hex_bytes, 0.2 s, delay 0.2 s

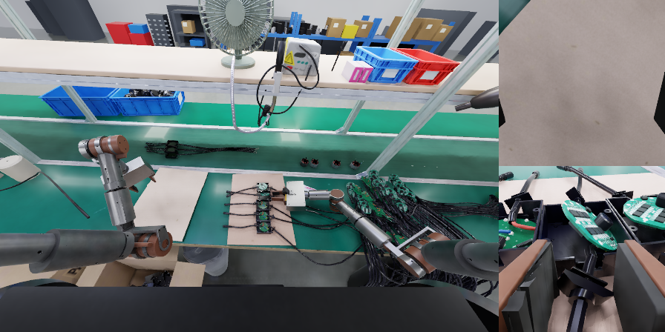R 153 694 433, -94 30 15, 16 0 99, 26. L -448 595 420, 0 97 26, 79 -16 59, 72. Base. Head 0 49. Camera 720, 3 74 67, 100 -4 0

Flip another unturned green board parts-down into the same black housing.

800800800800800800B9A800800800800800800000800800800800800
